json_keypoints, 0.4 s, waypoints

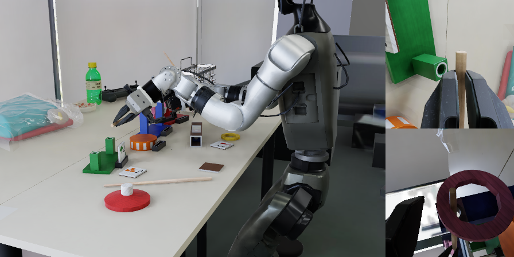R 429 -6 82, 80 55 -23, -26 -2 -97, 67. L 415 195 97, 70 30 -65, 67 5 74, 7. Camera -159 1178 400, 34 -90 -27, -93 -35 0
{"right": {"points": [332.2, -72.3, 109.6, 440.0, -5.5, 124.4, 417.4, -7.4, 40.2]}, "left": {"points": [331.6, 158.5, 174.8, 424.3, 195.4, 106.9, 406.5, 194.2, 87.1]}}

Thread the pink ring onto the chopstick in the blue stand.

{"right": {"points": [332.0, -73.0, 109.4, 439.8, -6.2, 124.3, 417.0, -8.1, 39.6]}, "left": {"points": [331.6, 158.2, 174.8, 422.1, 194.9, 104.5, 408.7, 194.0, 89.6]}}
